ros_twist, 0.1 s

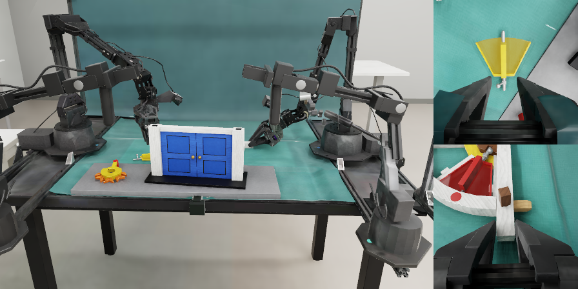R 27 -159 14, -2 83 -56, 100 2 0, 19. L -88 188 65, -1 -1 -100, -89 -45 1, 27. Camera -1175 -92 477, 93 4 -36, 5 -100 0

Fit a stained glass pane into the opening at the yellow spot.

right_twist: {linear: {x: 0.000, y: 0.000, z: 0.000}, angular: {x: 0.00, y: 0.00, z: 0.00}}
right_gripper: {position: 0.012}
left_twist: {linear: {x: 0.003, y: -0.004, z: -0.058}, angular: {x: 0.00, y: 0.00, z: 0.00}}
left_gripper: {position: 0.028}
